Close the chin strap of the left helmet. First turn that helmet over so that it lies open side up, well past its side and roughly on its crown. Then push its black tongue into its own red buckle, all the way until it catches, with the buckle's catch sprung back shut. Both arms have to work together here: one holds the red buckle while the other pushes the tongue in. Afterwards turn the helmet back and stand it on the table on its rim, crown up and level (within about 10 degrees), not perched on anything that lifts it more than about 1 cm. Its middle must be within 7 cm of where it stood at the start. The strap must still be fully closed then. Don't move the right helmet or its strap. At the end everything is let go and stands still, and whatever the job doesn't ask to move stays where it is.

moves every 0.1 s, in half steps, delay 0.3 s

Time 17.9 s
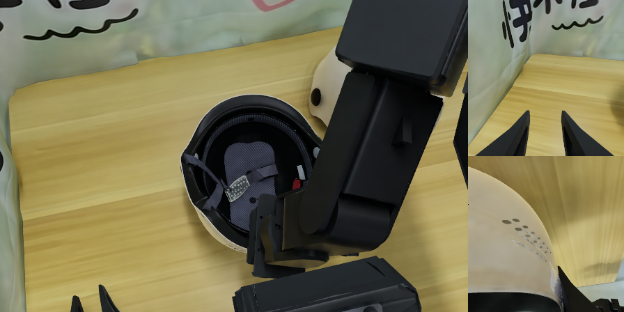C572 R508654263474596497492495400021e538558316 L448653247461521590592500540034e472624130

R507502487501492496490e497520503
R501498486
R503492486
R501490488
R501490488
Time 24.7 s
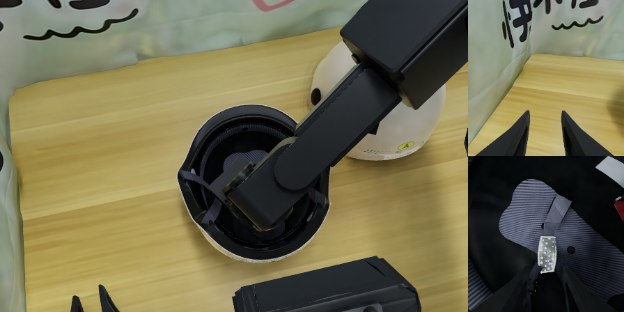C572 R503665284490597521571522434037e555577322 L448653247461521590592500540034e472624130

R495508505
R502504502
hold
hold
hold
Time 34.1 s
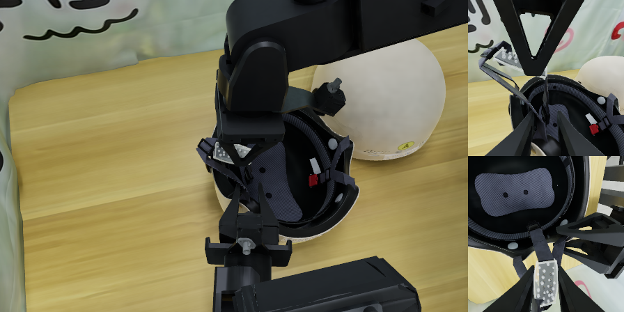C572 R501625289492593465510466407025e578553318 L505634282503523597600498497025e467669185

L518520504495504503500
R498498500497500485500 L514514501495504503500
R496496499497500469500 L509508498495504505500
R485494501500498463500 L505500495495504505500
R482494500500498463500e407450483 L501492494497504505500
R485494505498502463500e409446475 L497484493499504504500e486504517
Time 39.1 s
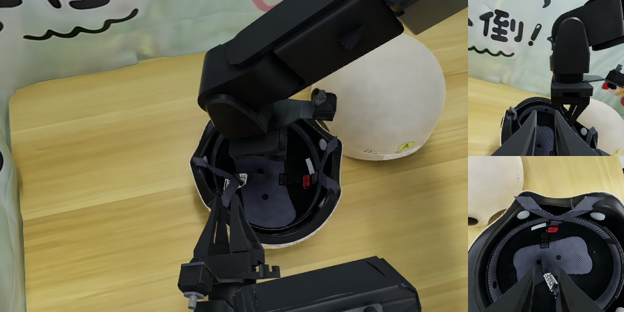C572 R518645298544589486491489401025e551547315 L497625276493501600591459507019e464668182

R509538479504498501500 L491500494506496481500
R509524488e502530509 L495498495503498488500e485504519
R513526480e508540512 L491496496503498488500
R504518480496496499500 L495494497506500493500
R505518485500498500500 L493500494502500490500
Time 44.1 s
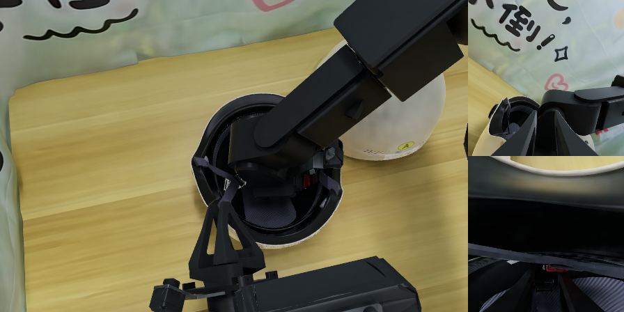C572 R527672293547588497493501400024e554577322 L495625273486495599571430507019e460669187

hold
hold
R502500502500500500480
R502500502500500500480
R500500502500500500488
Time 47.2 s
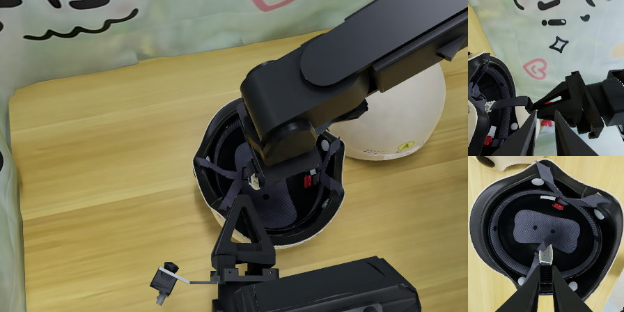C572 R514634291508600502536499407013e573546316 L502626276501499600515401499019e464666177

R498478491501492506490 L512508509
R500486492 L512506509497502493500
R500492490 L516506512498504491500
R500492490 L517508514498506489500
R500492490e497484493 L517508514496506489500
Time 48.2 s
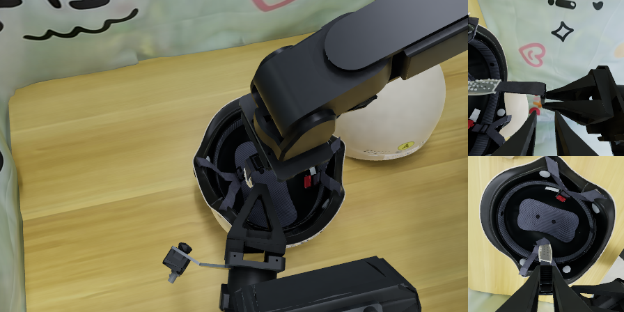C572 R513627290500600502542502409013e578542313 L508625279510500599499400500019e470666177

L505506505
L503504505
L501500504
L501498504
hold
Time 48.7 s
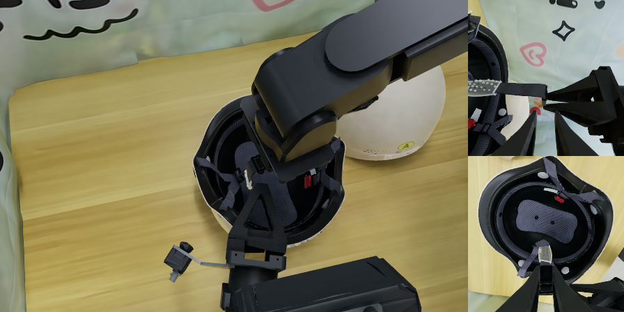C572 R514627290500600502542502409013e578542313 L508626279511500599500400500019e470666177

hold
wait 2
L499502514500498500494
Re502500500 L501502515500498500493e499508524
L501500521
L502502517
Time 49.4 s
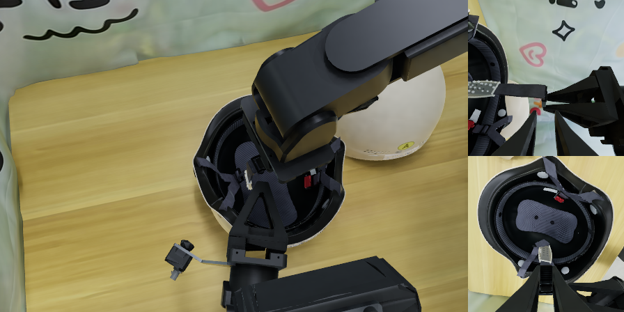C572 R514627290500600502542501409013e578542313 L508626280510500599500400500018e470667178

L500502518
L498502518
L498500516
L497500512500496500500
L495500511
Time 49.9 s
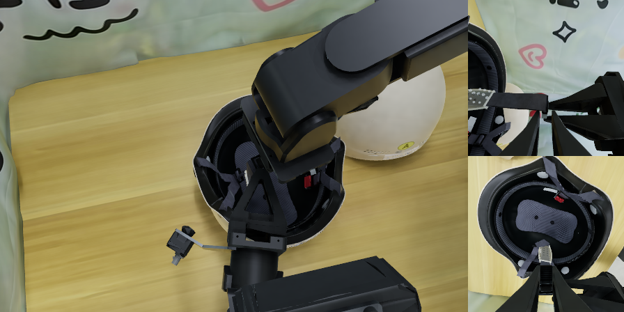C572 R514627290500600502542501409013e578542313 L509626285510500599500400500013e471668184

L495500515e492508527
L492500517e485508531
L493498513
R503500497 L493500505
R503500495 L491500502
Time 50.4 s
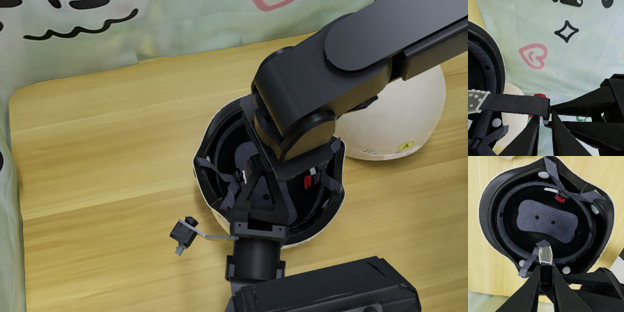C572 R513627290500600502542502409013e578542313 L509626288510501600498400501013e472669187

R503500495 L491502502
R503500495 L491500502
R503500495 L491500502
R503500495 L491500502
R503502495 L491500502
R503502495 L491500502
R503500495 L494500499502498502487
R503500495 L497500495502498502487
R503500495 L497500495500498502494
R503500497 L497500497500500502494
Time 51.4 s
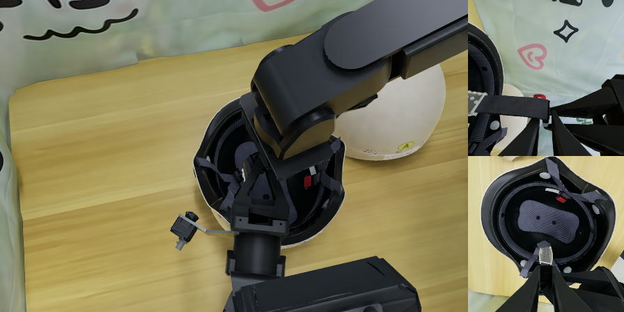C572 R513627291500600502541502409013e578541313 L509626289510500600498400500010e472670190

R503500497 L497500497500500502494
R503500497 L497500497
R503500497 L495500497
R503500497 L495500497
R501500496 L495500497
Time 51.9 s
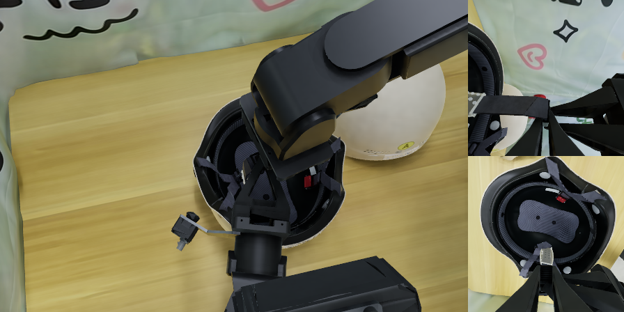C572 R513627291500600502542502409013e578541313 L510626289510500600499400500006e472670190

L495500497
R501502496498500500522 L495500497
R501502496498500500522 L495500497
R500500498500500500519 L495500497
R496500507
R496500507
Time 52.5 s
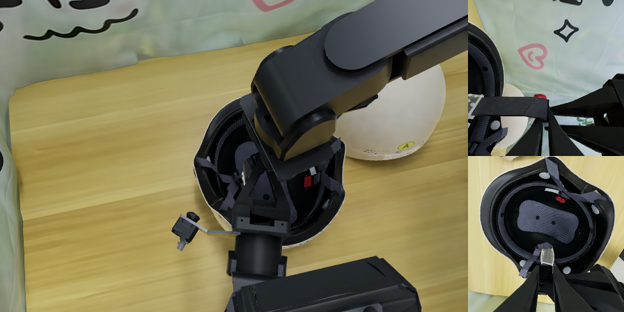C572 R514627290501600502543501410023e578541313 L510626289510501600499400501005e472670190

R496500507
R497500505
R510498510 L482498488504494499495
R523496515 L464496476508486500495
R532510520502508492500 L459506462504484501495
R542528524504518484500 L461506456502484500495
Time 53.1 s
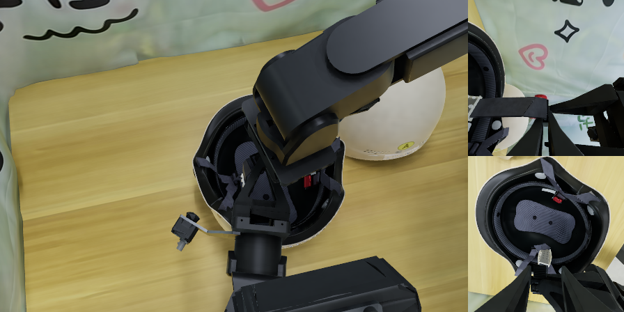C572 R514627289501600501543501410033e578542313 L509626288508499600499400499005e471670189

R528546514506520475500 L471506448502486500495
R518560504505520468500 L478508442500488500495
R508568494504518466500 L488512436498492498495
R507566497505520468500 L488510436498492498495
R508560502505522468500 L495510460e497468440
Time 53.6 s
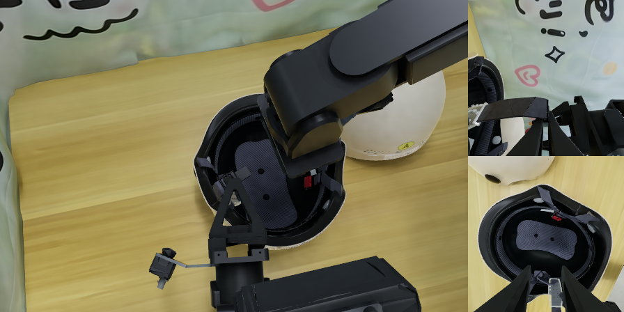C572 R520633293513599504534500406033e577543314 L499625280493493599501400493005e465666177

R508556500505522466500 L504508484e512482466
R501536504504512480500
R503530503504512480500
R509530506507520477500
R502528500504514482500
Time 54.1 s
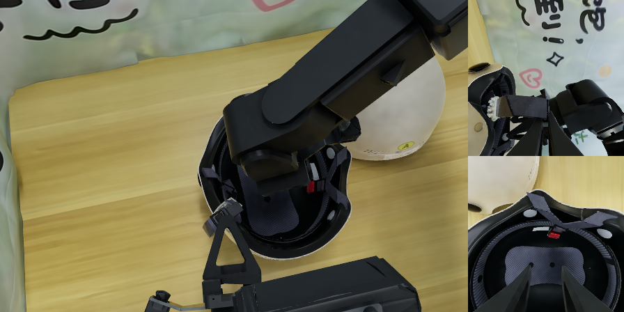C572 R522647291540592504518497402033e556552318 L497627270489493599502400493005e461660164

R504524499502512482500e454514494
R511518505505516479500e457508492
R506520508507512479500
R503512507505510489500
R503514503502510490500
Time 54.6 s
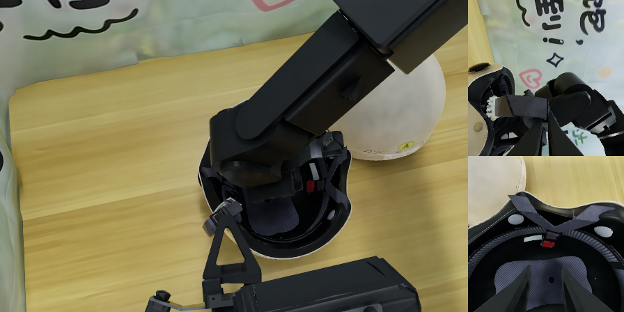C572 R524653290555584501505497400033e546557318 L497627270489493599501400493005e462660164

R506512501503510486500
R506516501504510484500
R506518501504512484500
R503514503505510489500
R501508504503504495500
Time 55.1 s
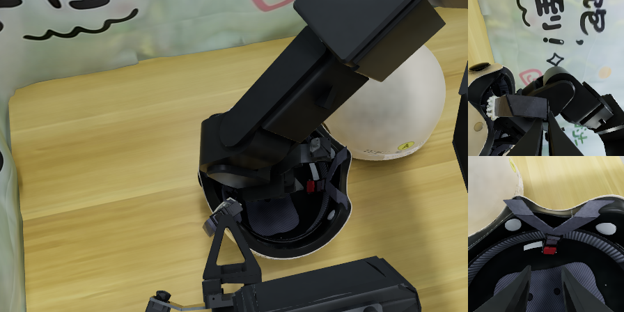C572 R525655290565576499498501400033e539560317 L497627270488493599501400493005e462659164

R501502504
R501502504
R501502504
R501502504
hold
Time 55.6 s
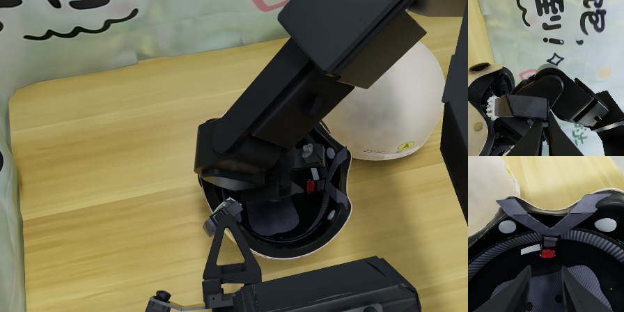C572 R526657289569572498494503400033e536562316 L497627270488493599501400493005e462659164

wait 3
R513514495508506502500
R523524491514508503500
R531524482510502502500
R529518480504498501500
R523514487
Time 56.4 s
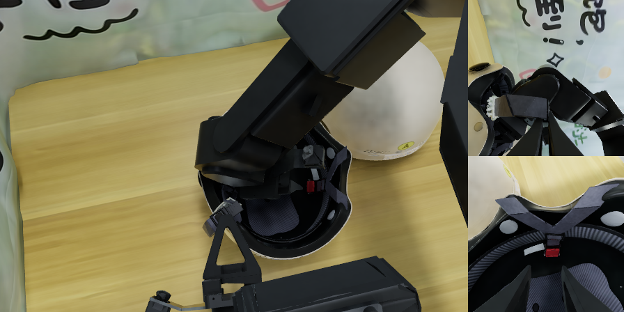C572 R527659291568573499489508401033e536563316 L497627270488493599501400493005e462659164

R521512488500500500500
R520508492
R519506496
R519508498
R519510496
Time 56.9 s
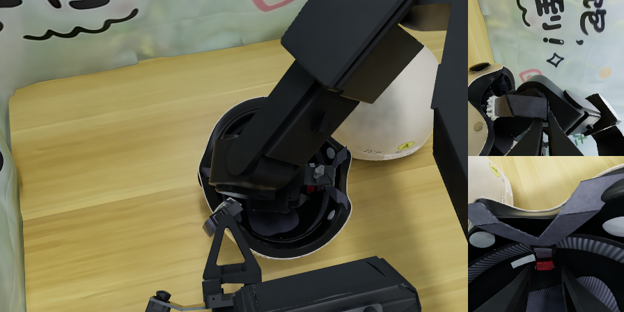C572 R530664288568574502488513402033e536569317 L497627270488493599501400493005e462659164

R520508494
R515504495
R511500496
R509498498
R509498498
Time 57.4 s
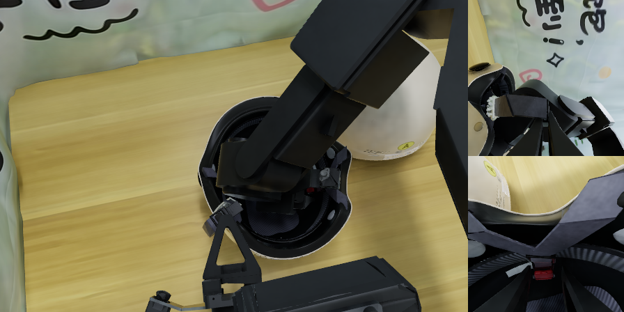C572 R532666288568574502488513402033e539573319 L497627270488493599501400493005e462659164

R509498498
R509498498
R505498497
hold
hold
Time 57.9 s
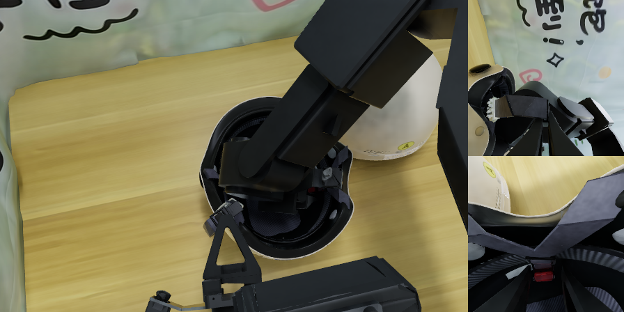C572 R533666288568574501488513402033e540573319 L497627270488493599501400493005e462659164

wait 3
R502498500500500500494
R503494503500500500494
R503494503500500500495
R501496504
R499498504
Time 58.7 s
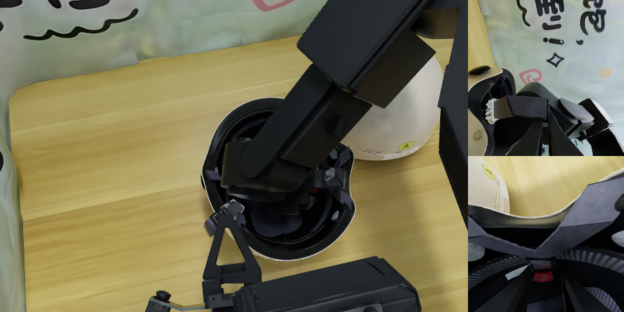C572 R534666288568574501488512401030e541573319 L497627270488493599501400493005e462659164

R499498504
R497498503
R499498504
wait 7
R502500502494494501494
R503502503487486501494
R503502507494492501487
R501502504500500500488
R500502502500500500488
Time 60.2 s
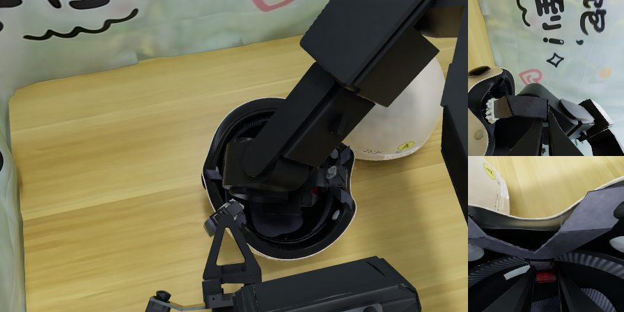C572 R534666288567574501492509401023e541573320 L497627270488493599501400493005e462659164

R500502502500500500494
R500502502500502500494
R500502502500502500494
hold
R487486503498500510490
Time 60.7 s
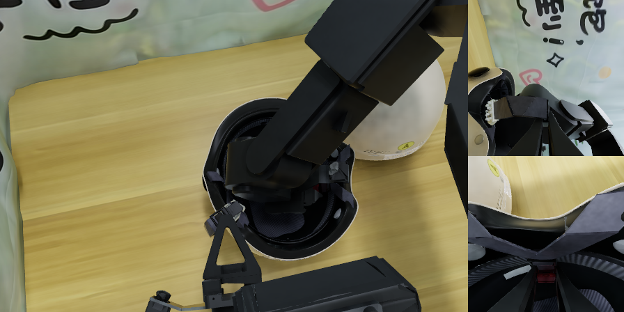C572 R535666288567574501494507400021e543572320 L497627270488493599501400493005e462659164

R474472504495498521490
R468460505493492531490
R470454497490486535490e545442500
R475458492490484535490e548448498
R479458493491484533490
R480462489490484535490
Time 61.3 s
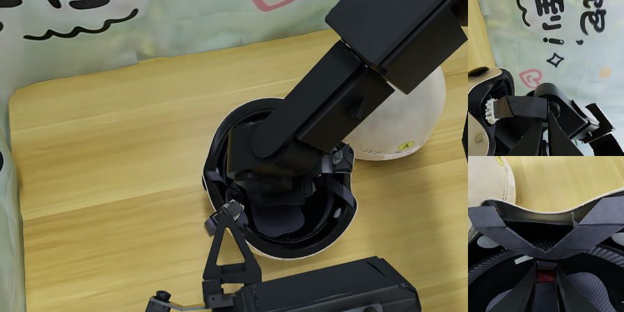C572 R530661289555583500497502400021e550567321 L497627270488493599501400493005e462659164

R480462489490484535490
R482458490490482535490
R483458494492482535490
R485456493492484535490e590500493
R487456493492486535490e594510490
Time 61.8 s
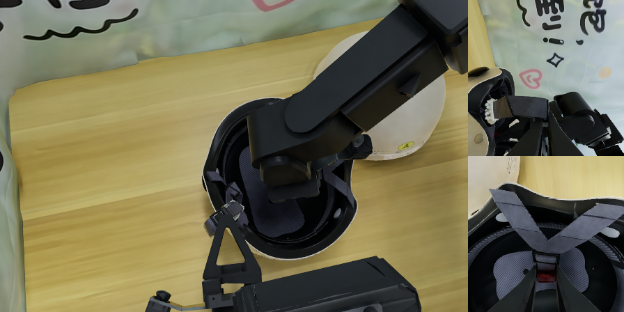C572 R525653289529596498511494401021e565559320 L497627270488493599501400493005e462659164

R490456490488486536490
R493458486488484534490
R492454490490486535490 L516502518494510499495
R494454492493488533490e577508476 L534504532488518497495
R496468499497492522490e551508483 L520488529497510495495
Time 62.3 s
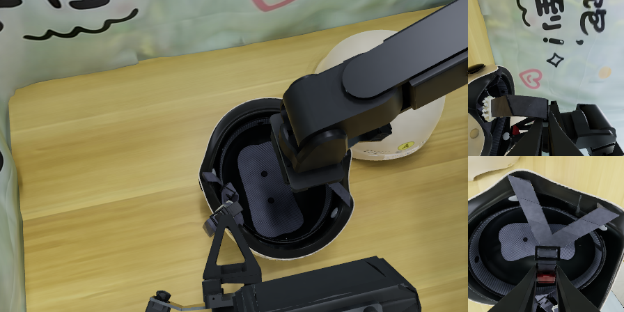C572 R522642288500600492526492404021e586557318 L497627270488493599501400493005e463660164

R495472495496492520490 L513480525501508494495
R496484491497492512490e520502492 L510492512500506498495e505512524
R496480499497496514490 L510486519502504498495e511514531
R493478494496492518490 L516494520498508498495
R494482501497496514490 L514488518501506496495
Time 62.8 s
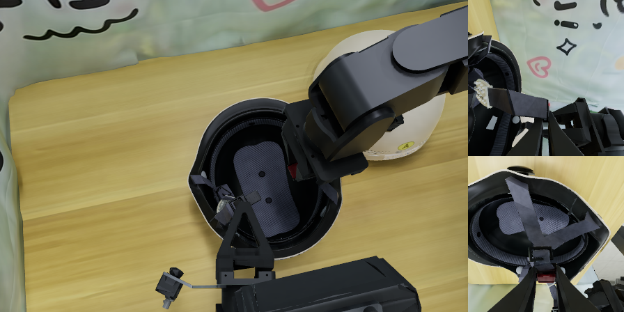C572 R521634287480597485537493407021e600558313 L503629275499502600500400502005e467663169

R498492502499500506490 L509490514500506498495
R496496501 L510492512500506498495
R496498501 L509486514502504498495
R495498503 L509488514500504498495
R496498501 L509490514500504498495
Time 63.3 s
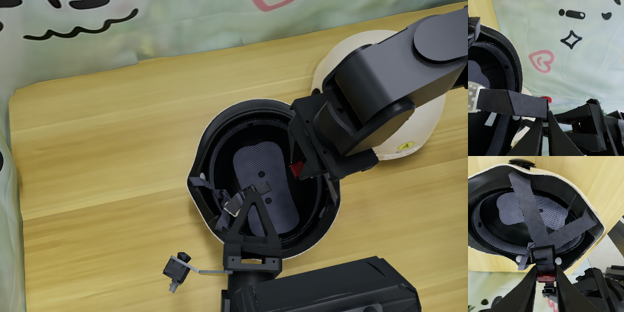C572 R521631286473595482541494409021e605558311 L506630278505505600499400505005e470665174

R495498503e500502500 L504488509e489512530
L506490510502504498495
L506488508504506501495
L502492502
L498490500
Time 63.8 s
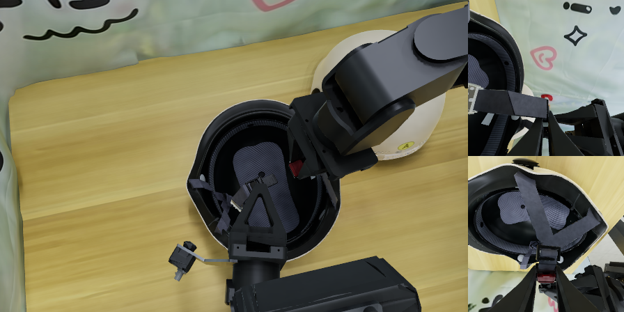C572 R521631286472594482541495409021e605558311 L508630281507508599497400508005e472667179

L498490500
L500492500
L500492500
L500494500
L500496498
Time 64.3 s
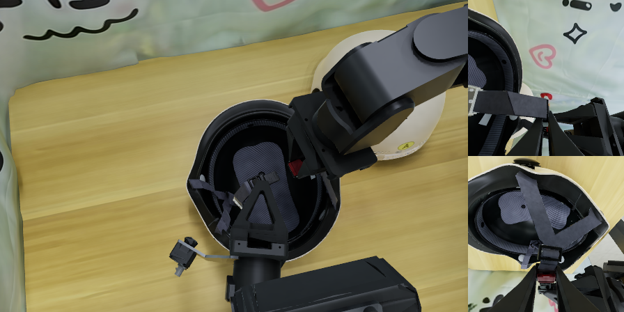C572 R521631287472594482540495409021e605558311 L509629282508507599498400508005e472667181

hold
hold
hold
hold
hold
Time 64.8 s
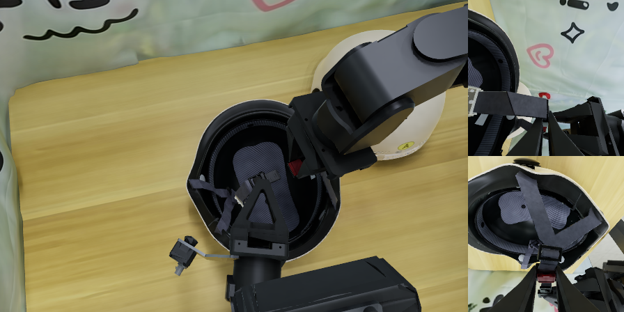C572 R520631287472594482540495409021e605558311 L509628282509506599497400507005e472668182

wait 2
L507506504
Re500500500 L507506504e490502508
L512514503
L514514503
L518520504
Re500500500 L514516503e491504512
L515514505498500500495
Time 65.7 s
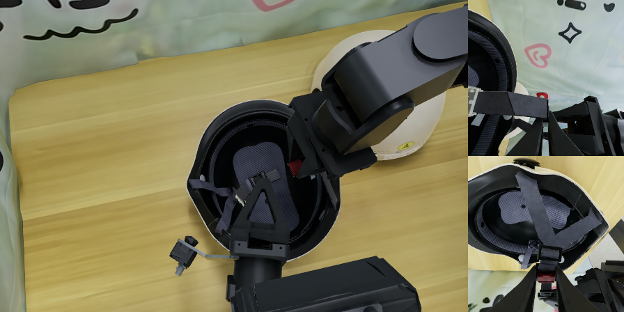C572 R520631287472594482540494409021e605558311 L509627282509504600496400505005e470668183

L515512507
L517516506
Re502500500 L515514505e495504515
L517510508500500498495
L515506507
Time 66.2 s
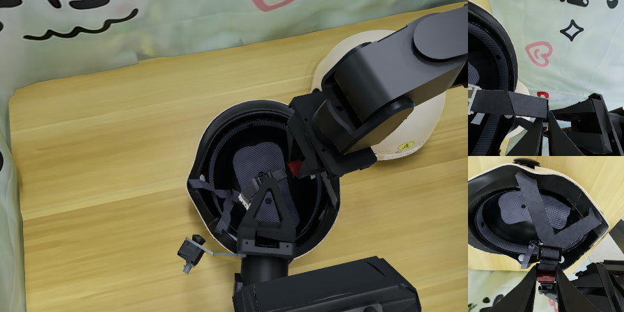C572 R520631287472594482540495409021e605558311 L512629282509504600496400505005e469669185

L510516502
L506514501
L506512501
L506514501
L506512501
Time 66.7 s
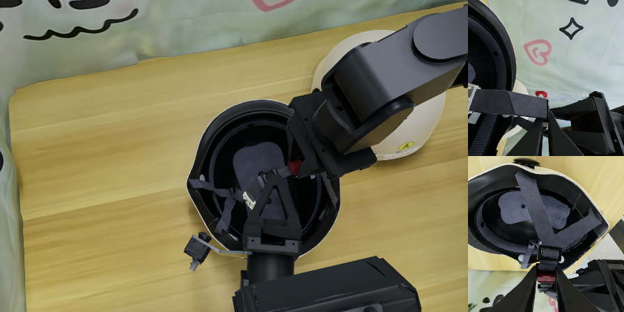C572 R520631287472594482540494409021e605559311 L513629283509503600494400503005e469669187

L506510501
L502506500
hold
hold
hold
hold
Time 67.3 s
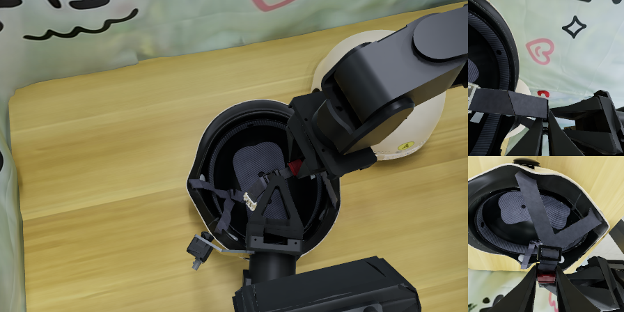C572 R520631287472594482540495409021e605559311 L514630283509504600495400504005e469669187

Re502500500 Le493502511
L506502501500500498495
L513500505503500497495
Re502500498 L513502505e496504520
L517504506
L521504509502502498495
L523506507
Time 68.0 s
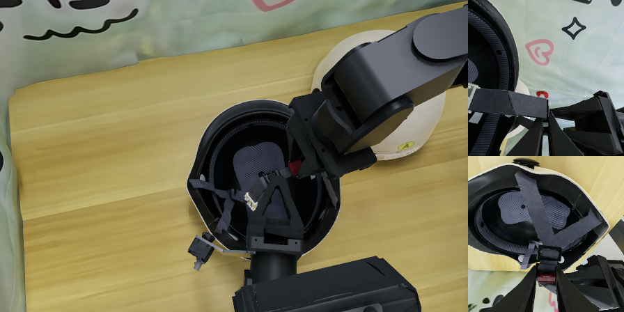C572 R521631287472594482540494409021e605559311 L514630283507503600493400504005e468669187

R499498496 L529508507498504498495
R499498494 L529506507
R499498496 L533508507
R497498493 L537508508498506498495e513506525
R497498493e500500500 L535508508498506498495e501506533
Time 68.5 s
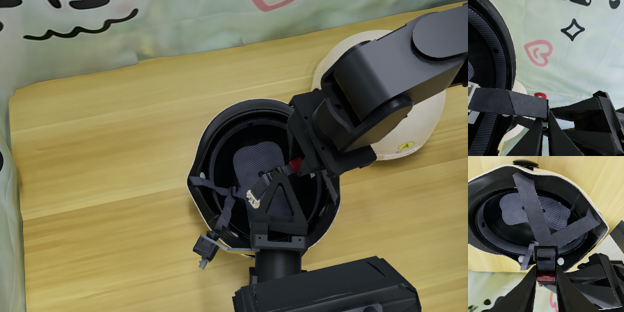C572 R521631287473595483540495408021e605559311 L515630285506501600492400502005e468670190

R498498491 L536508506498508498496
R499498494 L522508503
R497498493 L520508500
R497496493 L520508500
R497496493 L520508500
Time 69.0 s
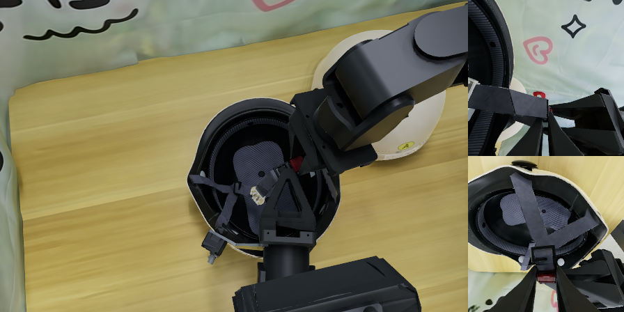C572 R521631288472595483539495408021e606559311 L518630286506501600491400501005e468671193

R497498493 L520508500
R497498493 L520508500
R497498493 L520508500
R497496493 L520508500
R497496493 L511506496495504503495
R497498493 L502504492495504505495
R497498495 L496502491497504503495
R499496494 L497498493
R499496496 L494498492498502502495
L490498492
